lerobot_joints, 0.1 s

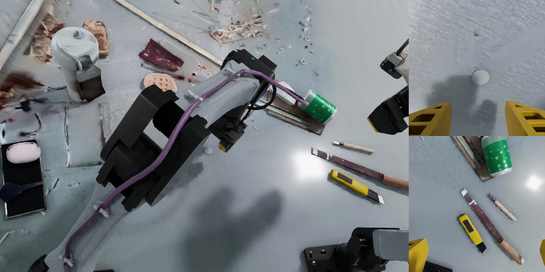R joints -5 77 91 -85 0 -35, 261 -336 263, 31 -3 -95, 47 -86 18, 92. L joints -48 130 113 -72 0 0, 297 -17 64, 0 -1 -100, -74 -67 1, 41. Camera -26 197 697, 44 -26 -86, -12 -97 23
{"right_j1.pos": -5.5, "right_j2.pos": 77.3, "right_j3.pos": 90.8, "right_j4.pos": -84.9, "right_j5.pos": 0.1, "right_j6.pos": -35.3, "right_grip.pos": 99, "left_j1.pos": -47.7, "left_j2.pos": 130.2, "left_j3.pos": 112.8, "left_j4.pos": -72.4, "left_j5.pos": 0.3, "left_j6.pos": 0.0, "left_grip.pos": 44}

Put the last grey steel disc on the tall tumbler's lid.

{"right_j1.pos": -5.5, "right_j2.pos": 77.3, "right_j3.pos": 90.8, "right_j4.pos": -84.9, "right_j5.pos": 0.1, "right_j6.pos": -35.3, "right_grip.pos": 100, "left_j1.pos": -48.3, "left_j2.pos": 129.9, "left_j3.pos": 109.7, "left_j4.pos": -70.0, "left_j5.pos": 0.1, "left_j6.pos": -0.1, "left_grip.pos": 45}
